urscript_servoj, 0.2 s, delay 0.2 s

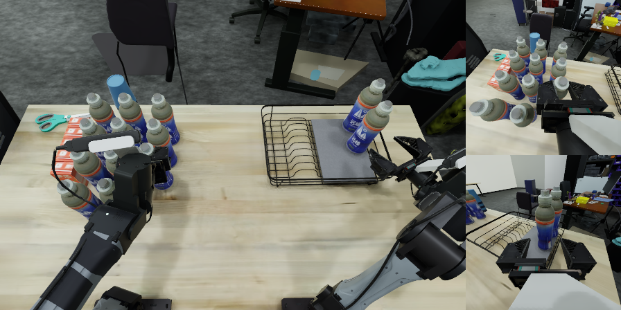R joints -50 120 69 27 -75 -24, 441 -486 151, 89 44 -11, 44 -90 0, 92. L joints -17 62 45 -9 -24 -12, 375 210 231, 90 14 -41, 16 -99 1, 38. Camera -2 -5 848, 50 -2 -86, -1 -100 1
servoj([-0.8707, 2.0994, 1.2103, 0.4684, -1.3010, -0.4122]) # right
rq_move(4) # right
servoj([-0.3039, 1.0900, 0.7775, -0.1583, -0.4168, -0.2131]) # left
rq_move(151) # left

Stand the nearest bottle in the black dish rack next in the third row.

servoj([-0.7429, 2.1798, 1.2731, 0.6167, -1.1786, -0.2689]) # right
servoj([-0.3019, 1.1379, 0.7753, -0.1574, -0.4049, -0.2344]) # left
rq_move(255) # left
